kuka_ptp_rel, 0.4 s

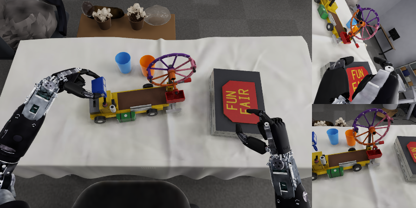R joints 10 -35 -11 -124 14 -5 3, 322 -283 201, 77 60 -22, 51 -38 77, 45, tips 28 7 146, 17 74 142, 2 26 75, -14 30 76, -32 34 79. L joints -49 52 -26 -87 23 48 -33, 443 159 188, 3 -87 -50, 95 18 -26, 69, tips -16 2 143, -7 93 137, 6 33 70, 22 35 69, 39 39 69. Camera 112 -23 772, 42 0 -91, -1 -100 0

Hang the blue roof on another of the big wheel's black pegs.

R: GRIP(50.0)
R: SET_index({index_x 0.1, index_y 0.9, index_z 0.1})
L: PTP_REL {A1 1.45, A2 -0.38, A3 2.29, A4 -1.87, A5 13.12, A6 4.13, A7 5.57}
L: GRIP(23.0)
